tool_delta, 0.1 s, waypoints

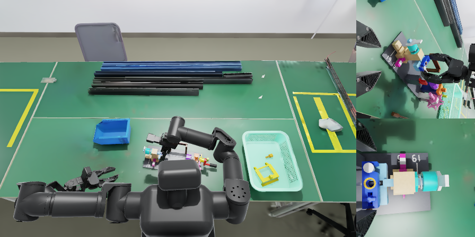R -105 1271 550, -24 97 5, 22 1 98, 95. L -365 1191 394, 73 49 48, 55 -1 -83, 42. Camera 1384, 0 84 54, 100 1 0

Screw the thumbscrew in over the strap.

R500501480500500500501 L500500500500499500501
